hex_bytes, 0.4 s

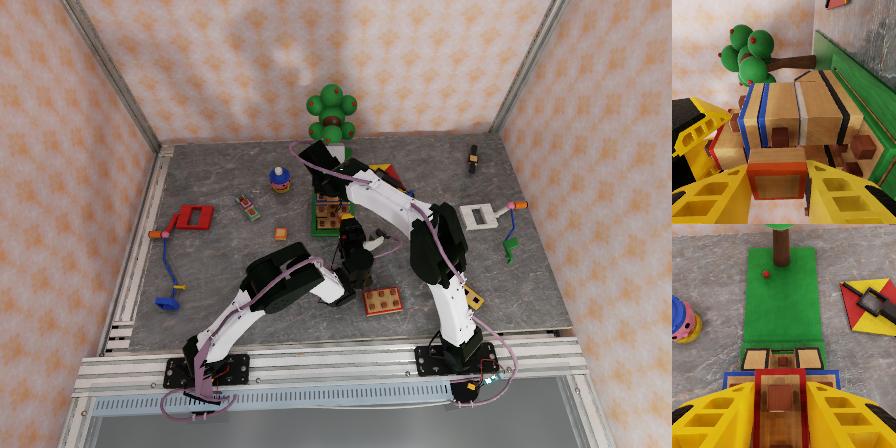R -7 803 627, -1 76 65, 100 1 0, 31. L 31 870 537, -20 -1 98, -1 100 0, 31. Camera 956, 0 85 52, 100 0 0

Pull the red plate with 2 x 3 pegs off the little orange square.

8067FC7FA800800800FFF81181289281A7DE807FFF
